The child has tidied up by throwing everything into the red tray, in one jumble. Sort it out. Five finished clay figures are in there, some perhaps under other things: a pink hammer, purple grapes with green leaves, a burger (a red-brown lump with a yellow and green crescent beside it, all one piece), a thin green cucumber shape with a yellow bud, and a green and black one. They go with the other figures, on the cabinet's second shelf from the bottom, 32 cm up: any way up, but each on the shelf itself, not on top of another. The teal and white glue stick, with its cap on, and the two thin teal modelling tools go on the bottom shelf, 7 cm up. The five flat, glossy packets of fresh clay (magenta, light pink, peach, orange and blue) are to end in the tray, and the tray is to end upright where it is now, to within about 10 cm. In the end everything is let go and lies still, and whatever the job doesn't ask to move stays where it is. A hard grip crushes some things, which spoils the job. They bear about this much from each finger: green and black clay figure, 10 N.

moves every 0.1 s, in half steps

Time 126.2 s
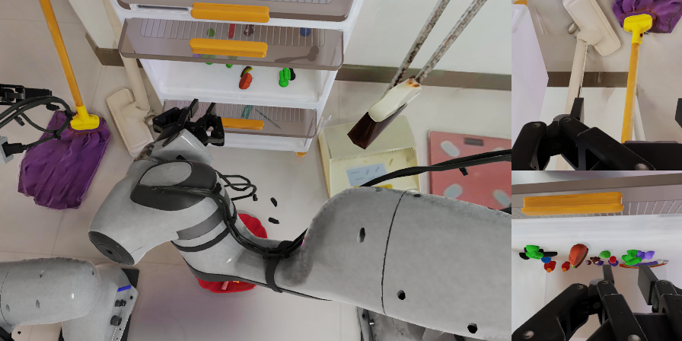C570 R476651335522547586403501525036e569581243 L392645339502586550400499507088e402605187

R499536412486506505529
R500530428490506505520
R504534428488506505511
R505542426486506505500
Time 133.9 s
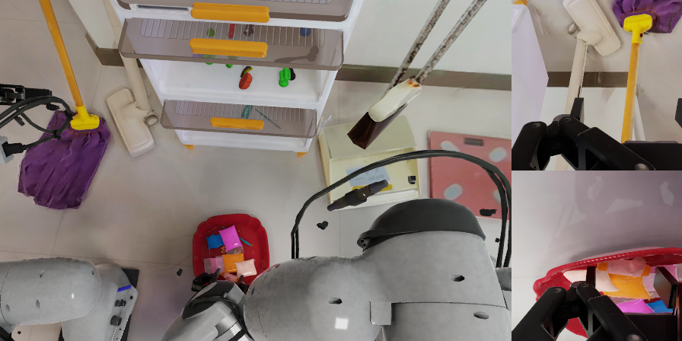C570 R485739259519588544404508527061e547591244 L392645339502586550400499507088e402605187

R502514504
R502512502
R502510502
R502510500
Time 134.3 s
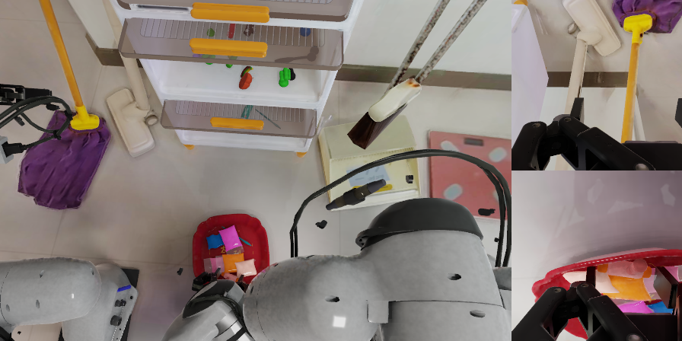C570 R485740259519588544404508527061e547591244 L392645339502586550400499507088e402605187

R502508500
R502508500
R504506500
R504504500
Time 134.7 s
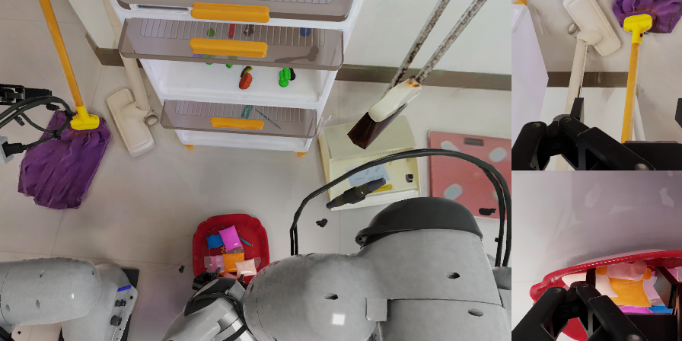C570 R485741259518588543404507527061e547591244 L392645339502586550400499507088e402605187

hold
hold
hold
hold
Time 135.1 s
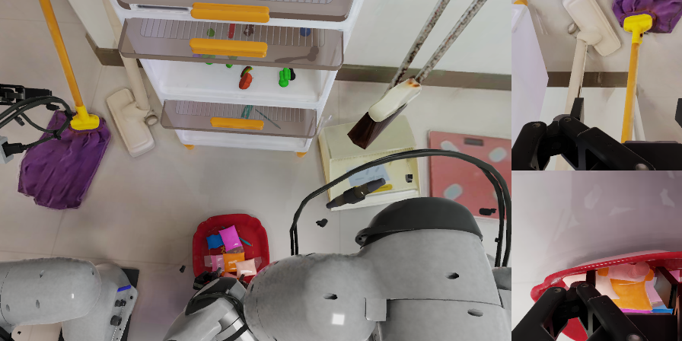C570 R485741259518588543404507527061e547591244 L392645339502586550400499507088e402605187

hold
hold
R500498498500500500460
R500498498500500500460
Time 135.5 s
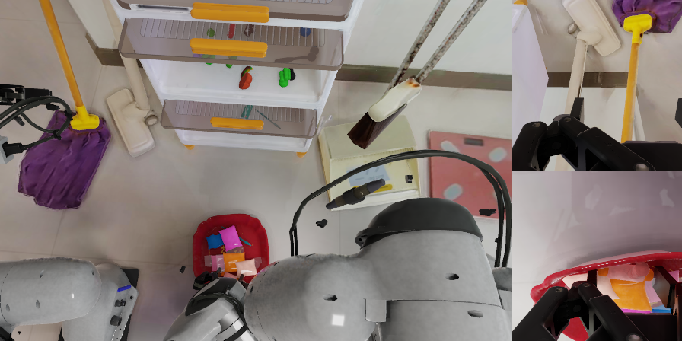C570 R485741259518588543404506527055e547591244 L392645339502586550400499507088e402605187

R500498498500500498460
R500498500500500498460
R500498500500500498460
R500498500500500498460
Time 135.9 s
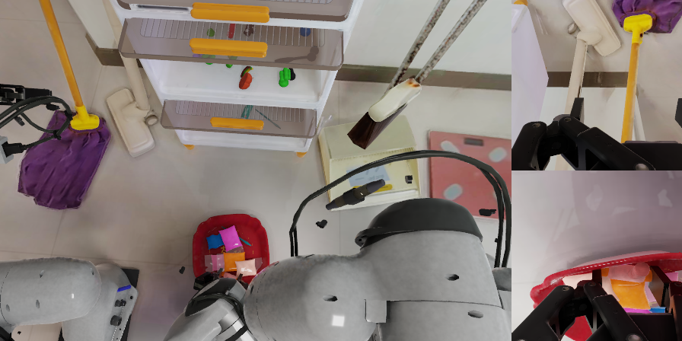C570 R485741259518588543404506527051e547591244 L392645339502586550400499507088e402605187

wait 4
R500484498
R500470494
R500448492
R498430494
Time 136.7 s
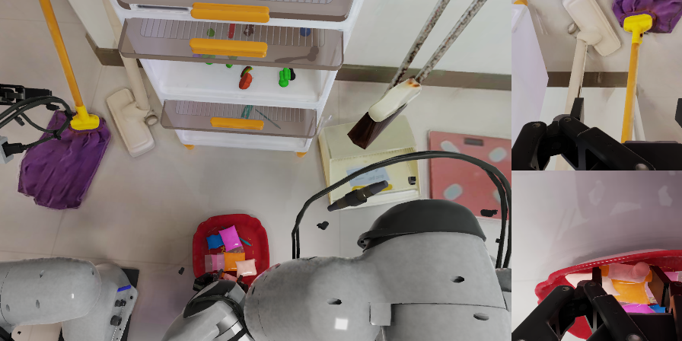C570 R485739258520588543404508528051e548590243 L392645339502586550400499507088e402605187

R498404498
R500386502
R504392506
R508404507
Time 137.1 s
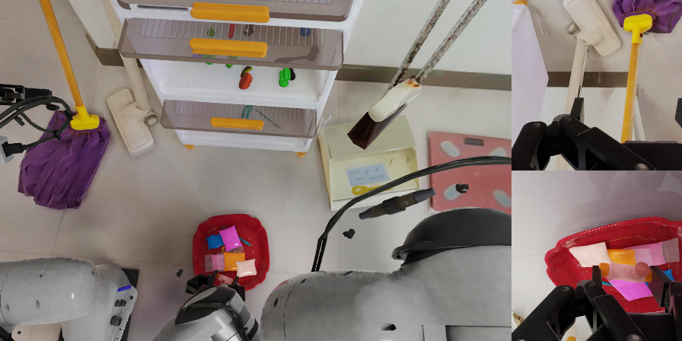C570 R483725257519588543404507528051e556586240 L392645339502586550400499507088e402605187

R513438509
R517466509
R517484509
R515494509
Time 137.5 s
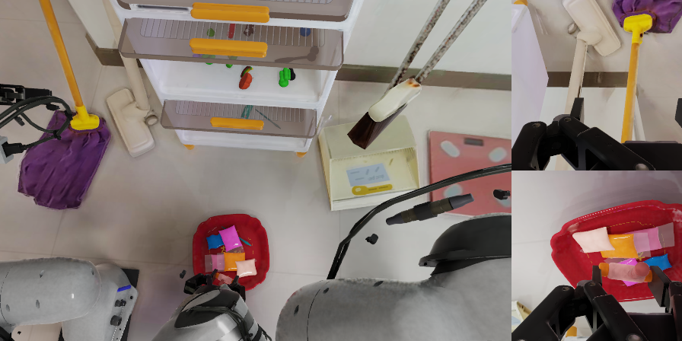C570 R484720257519588544404507528051e561583238 L392645339502586550400499507088e402605187

R510494507
R508494507
R506492506
R504494504
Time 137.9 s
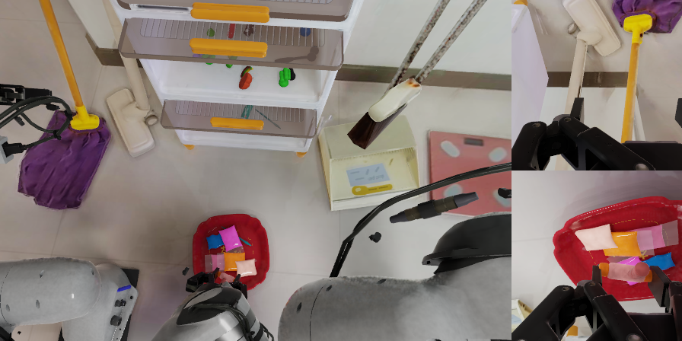C570 R485720258519588543404508527051e561583238 L392645339502586550400499507088e402605187

R502496502
hold
hold
R498502498
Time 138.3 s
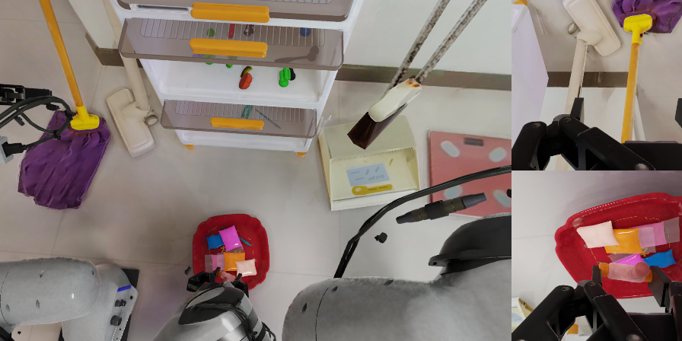C570 R485719258519588544404507527051e562582238 L392645339502586550400499507088e402605187

R496502498
R496502498
R496502498
R496502498
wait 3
R498484506502498500490
R497464512506498502490
R495428524510494501490
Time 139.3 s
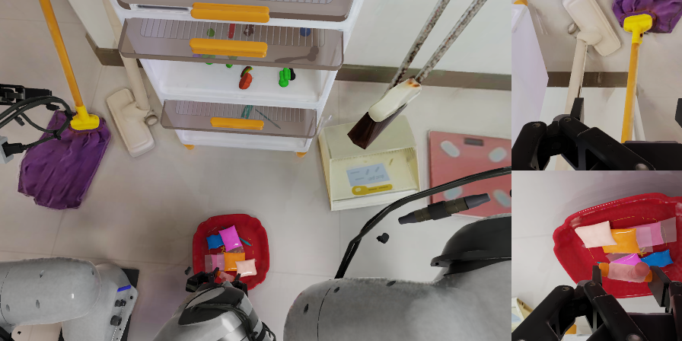C570 R485718258518588544404506526051e564582237 L392645339502586550400499507088e402605187

R496394536516492501490
R496370558524490501490
R493356575528488500490
R490364599532486500490
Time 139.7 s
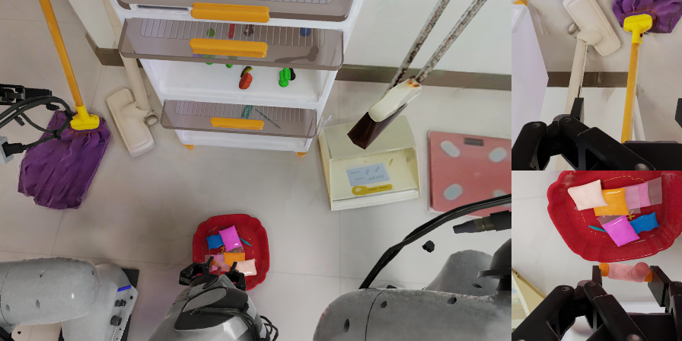C570 R483702265514584552402503522051e572579234 L392645339502586550400499507088e402605187

R485374617534484500490
R484386631536484500490
R482394635536486498490
R480396635538486498490
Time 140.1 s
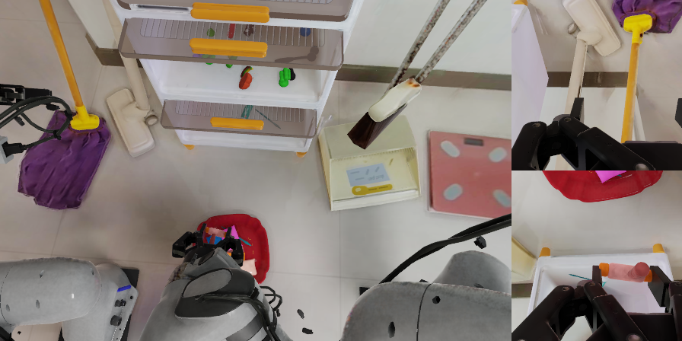C570 R480686283508575566401499514051e579578233 L392645339502586550400499507088e402605187

R478396634538486498490
R476394634538486496490
R476394634538488496490
R476394634538488496490
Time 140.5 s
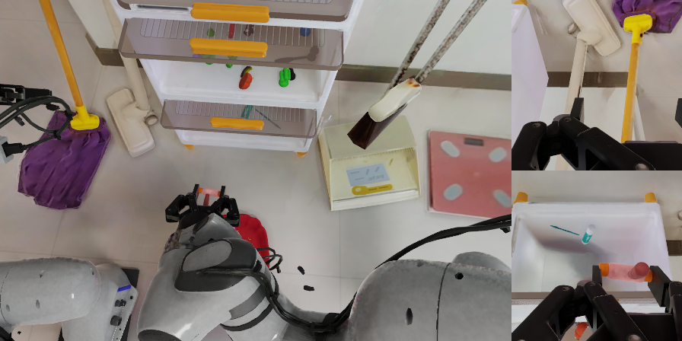C570 R478672302504563578400498506051e581578233 L392645339502586550400499507088e402605187

R474396634538488496490
R478412624532490496490
R477428612528492496490
R474442602524492499490
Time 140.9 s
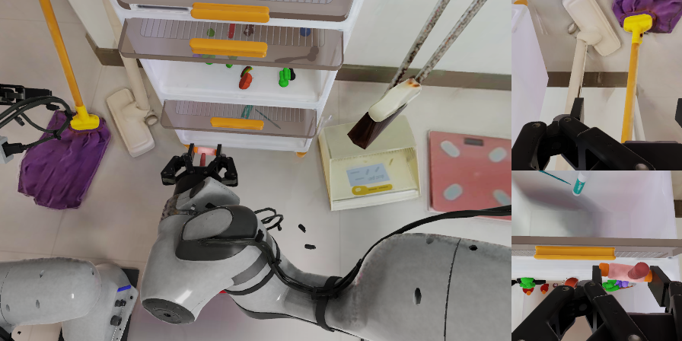C570 R477659319502550586400499502051e581578235 L392645339502586550400499507088e402605187

R475462574516492499490
R473474578514494499490
R473478586512494497490
R472476600514494497490
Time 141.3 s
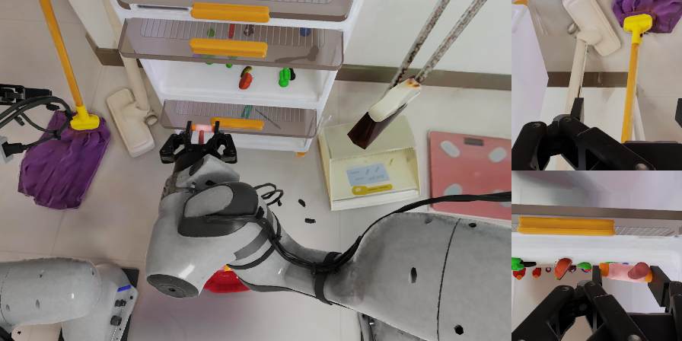C570 R476655329500545589400499500051e580578237 L392645339502586550400499507088e402605187

R473484582510496497490
R473492586508496500490
R473500590506496500490
R474504602506496500490
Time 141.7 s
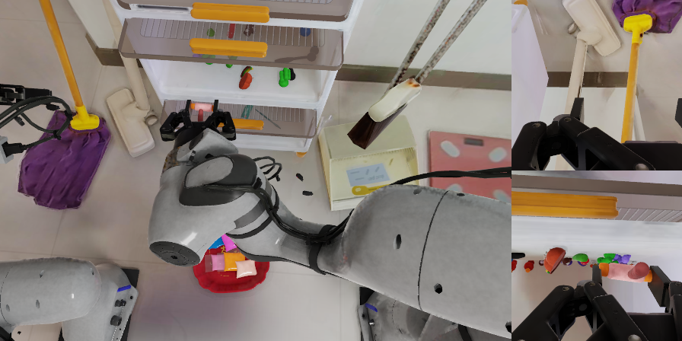C570 R475653340499543590400500499051e577579241 L392645339502586550400499507088e402605187

R477504586506496500490
R477508586
R475508582
R475508580
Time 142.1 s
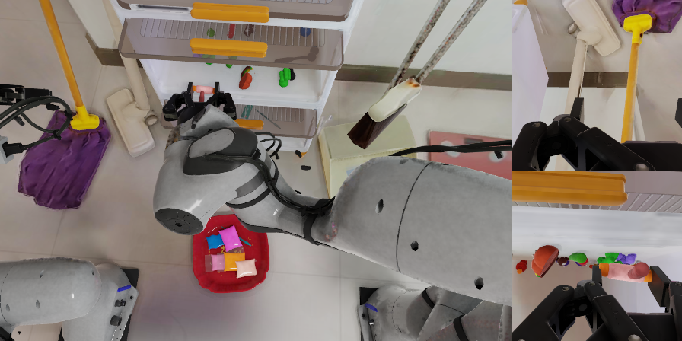C570 R475655351499542591400499499051e573580245 L392645339502586550400499507088e402605187

R478506563
R478508557
R477508550
R479508547
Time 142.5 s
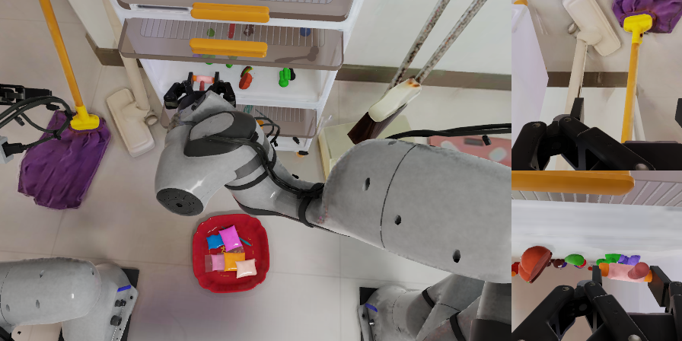C570 R474656358499542591400499499051e571581249 L392645339502586550400499507088e402605187

R481508543
R483508541
R482508537
R482508535
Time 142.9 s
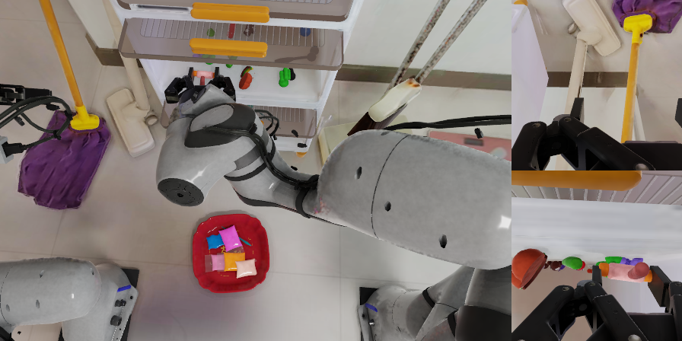C570 R474657362499542591400500499051e569582251 L392645339502586550400499507088e402605187

R482510533
R482510533
R484508527
R483504523
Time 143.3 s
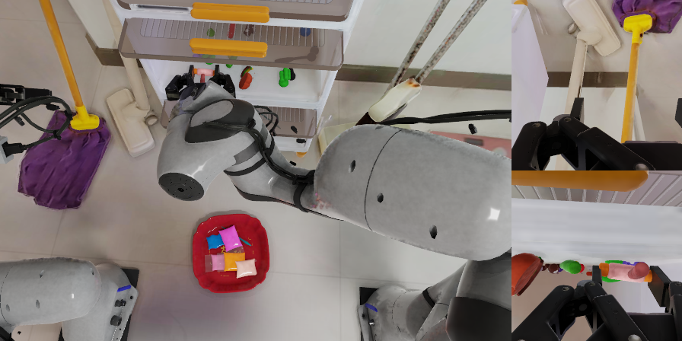C570 R474659364499542591400500499051e568583252 L392645339502586550400499507088e402605187

R483502519504498500514
R483500517504498500511
R485500515504498500511
R487500515504498500506
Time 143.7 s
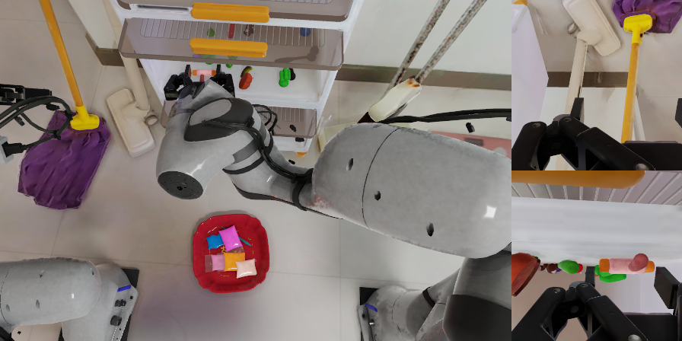C570 R473658365499542591400500499062e567583253 L392645339502586550400499507088e402605187

R489502513
R491502511
R492502504
R496500500
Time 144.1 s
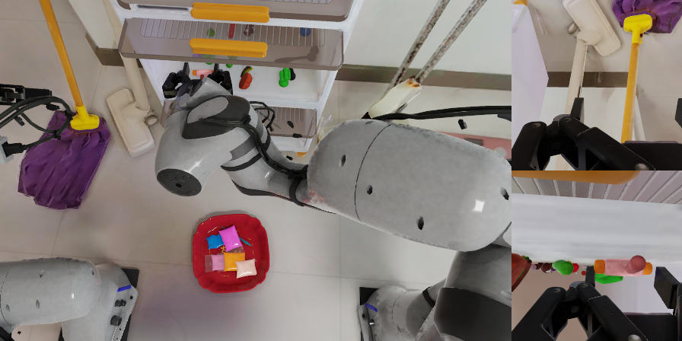C570 R472659366499541591400501498062e566584254 L392645339502586550400499507088e402605187

hold
R500498496
R502498496
R502498496
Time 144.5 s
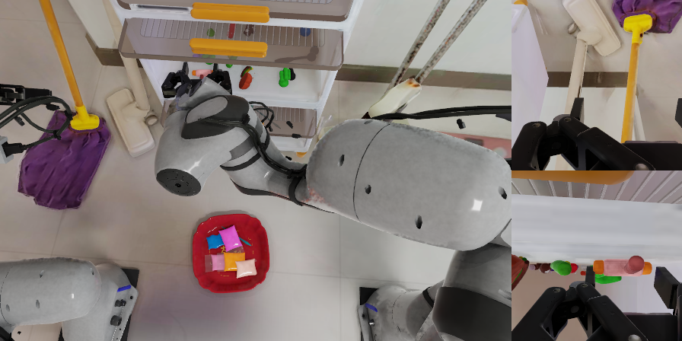C570 R472659367498541591400500498062e566584254 L392645339502586550400499507088e402605187

R502498496
R502498496
R504498498
R504498498
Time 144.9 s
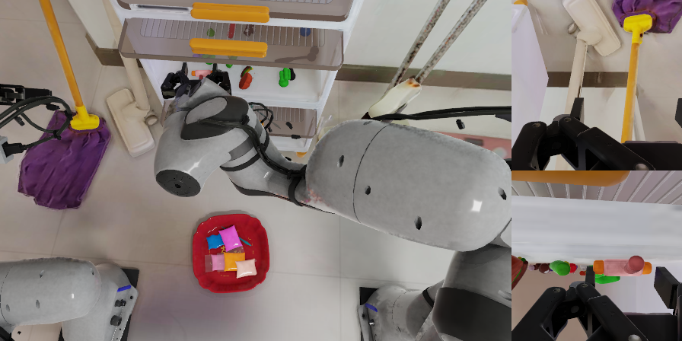C570 R471659366498541591400500498062e566584254 L392645339502586550400499507088e402605187

R504498498
R504498498
R504498498
R504498498
R504498498
R504500498
R504500498
R504502498
R504502498
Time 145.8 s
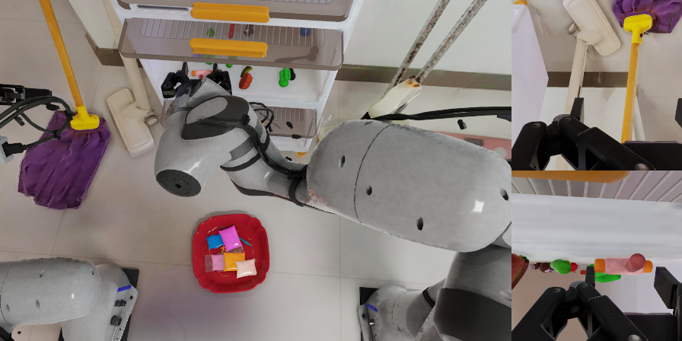C570 R472659366498541591400500498062e566584254 L392645339502586550400499507088e402605187

hold
hold
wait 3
R499484490
R501468480
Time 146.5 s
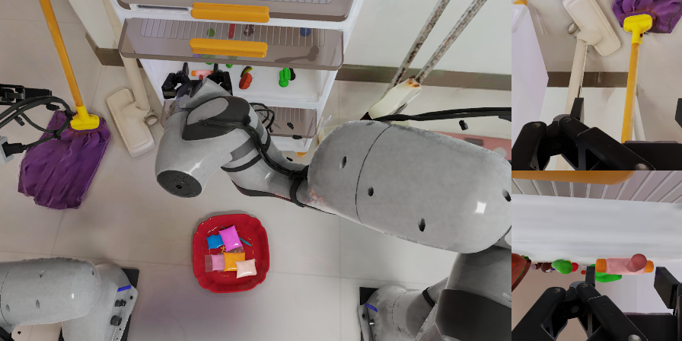C570 R472658366498541591400500498062e567583253 L392645339502586550400499507088e402605187

R501456452
R504454428
R506468436
R509482423
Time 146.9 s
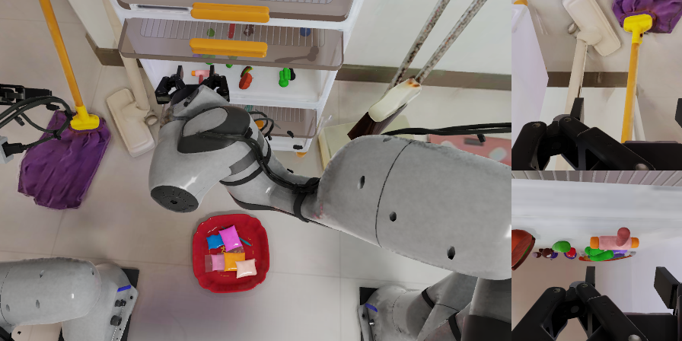C570 R471652358497539592400498497062e570581249 L392645339502586550400499507088e402605187

R513494417498502494500
R512502407496502494500
R509502425496502494500
R511504423496500494500
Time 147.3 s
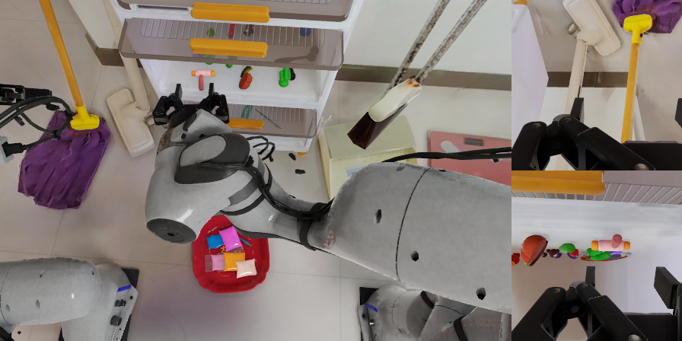C570 R471651346497540592400499497062e574580244 L392645339502586550400499507088e402605187

R513508421494500492500
R514514409492500493500
R511510425492500493500
R515520425487496487460
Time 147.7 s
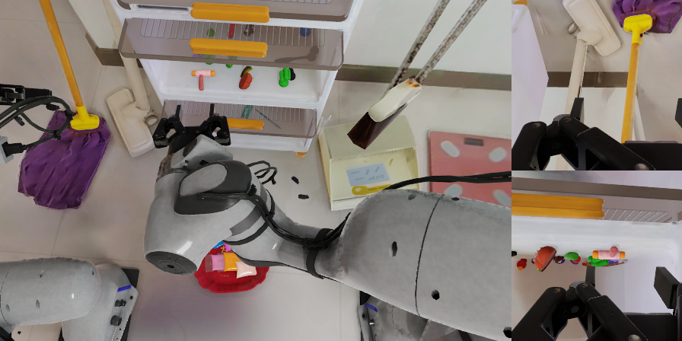C570 R472653335497542590400500496061e577578240 L392645339502586550400499507088e402605187

R519530425481494481460
R521538423477492477460
R521550423470488474469
R521560425464484470479
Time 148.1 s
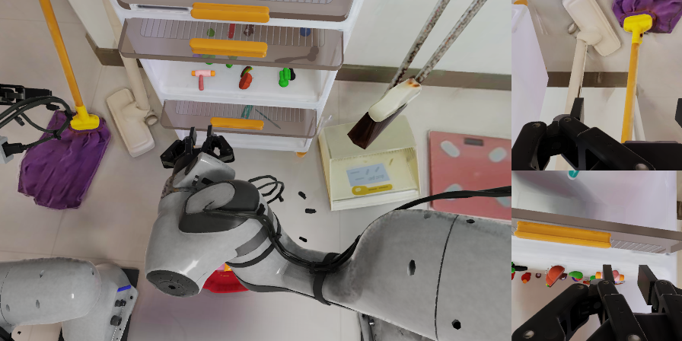C570 R475659325499552585401509493026e580578237 L392645339502586550400499507088e402605187

R515546447471486478489
R513550453469482478500
R513556455465478478500
R515568449460474474500
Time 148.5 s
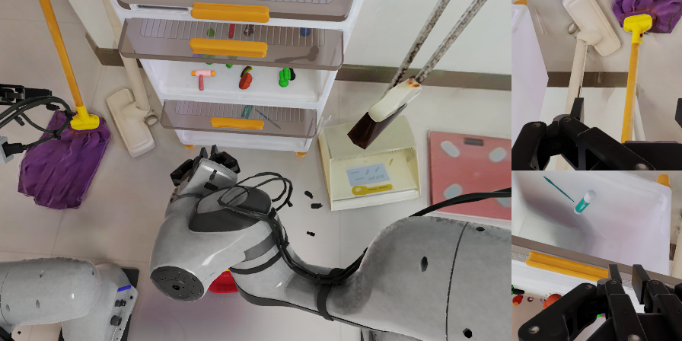C570 R478668317500565576403519484020e583577236 L392645339502586550400499507088e402605187

R517570447458472475500
R517572445456470475500
R517572443456468477500
R515570445457468479500
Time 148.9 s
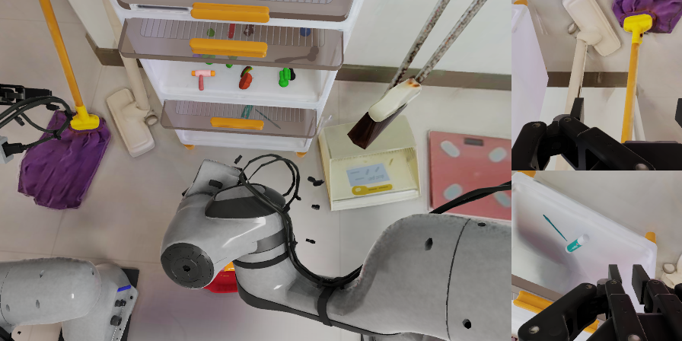C570 R482680310501579561409526467020e584577236 L392645339502586550400499507088e402605187

R515570445457466481500
R515570445455464483500
R513570445455464485500
R513570445457464487500
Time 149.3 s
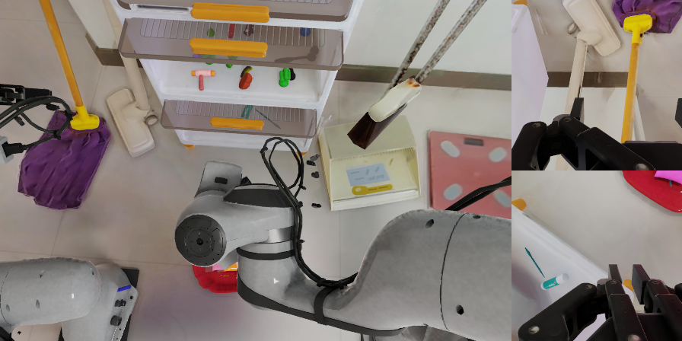C570 R486691301501591542418525448020e584577237 L392645339502586550400499507088e402605187

R509570445457462489500
R507572445457462493500
R505574448456462495500
R505576452458462497500
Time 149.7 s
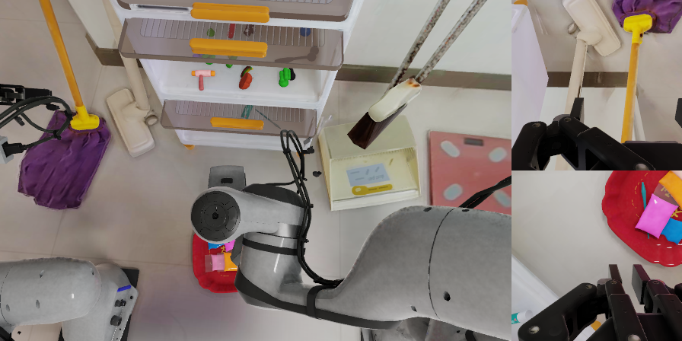C570 R490702292501598522430516431020e583578239 L392645339502586550400499507088e402605187

R503576454458462497500
R496556468470472500500
R489552477478478501500
R483548483486484503500
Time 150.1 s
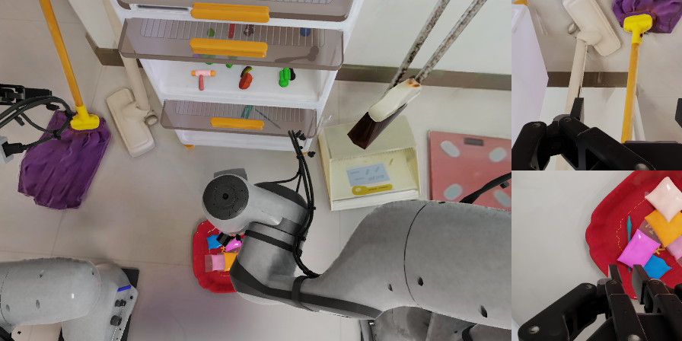C570 R493711287502600506440506420020e580578241 L392645339502586550400499507088e402605187

R483546483488486505500
R483542487490490505500
R483536491490492505500
R482524497494494504500
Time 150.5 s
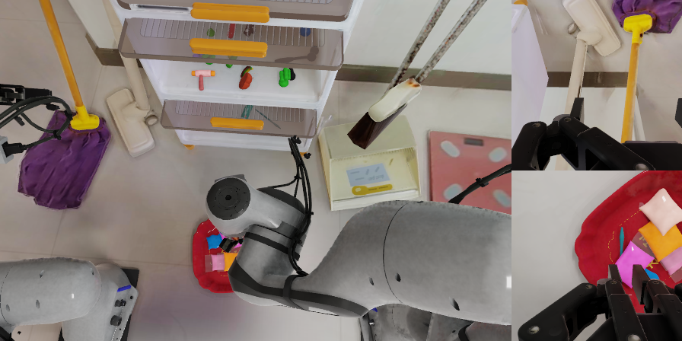C570 R493717283502600502443503418020e576579242 L392645339502586550400499507088e402605187

R480520501496494504500
R480518501496496504500
R480520499496498504500
R480522499498498504500
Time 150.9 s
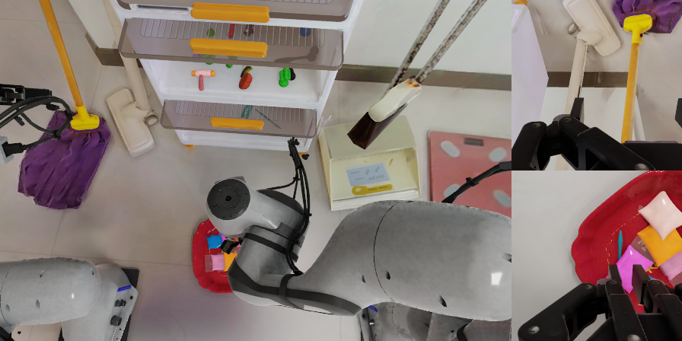C570 R494719283503600501444502417020e574579243 L392645339502586550400499507088e402605187

R480524499498498506500
R480518501498498506500
R480512503
R480506505
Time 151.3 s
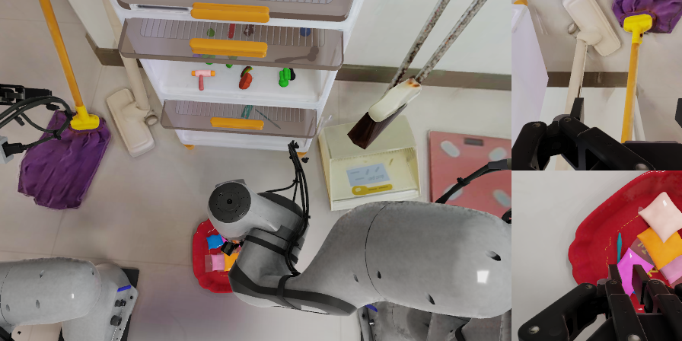C570 R494721282502600501444502417020e573580243 L392645339502586550400499507088e402605187

R480504505
R480502505
R482502505
R486502505
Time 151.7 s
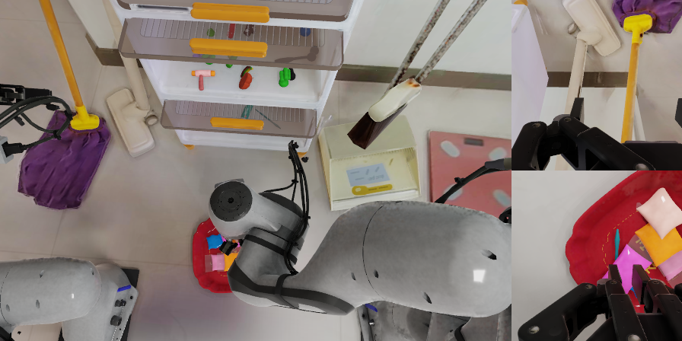C570 R492722282500600500445500417020e572580244 L392645339502586550400499507088e402605187

R490500505
R492500502
R496500502
hold
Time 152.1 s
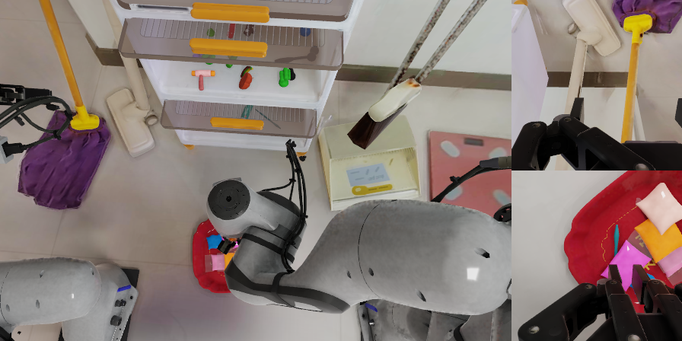C570 R491722283500600500445500416020e571580244 L392645339502586550400499507088e402605187

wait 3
R510514495
R515530491
R525552484
R535568478500498500500
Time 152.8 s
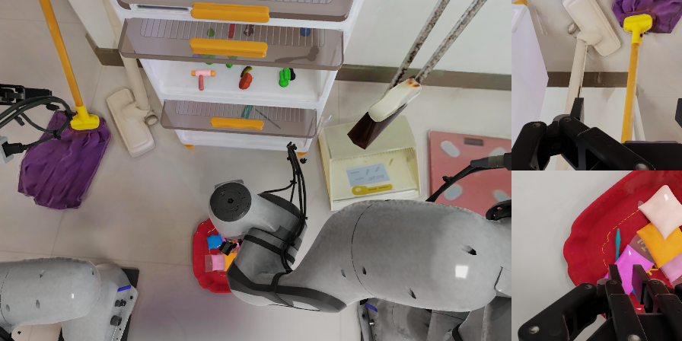C570 R492726282500600500445500417020e569581245 L392645339502586550400499507088e402605187

R531572480
R523570485
R513560489
R508550494
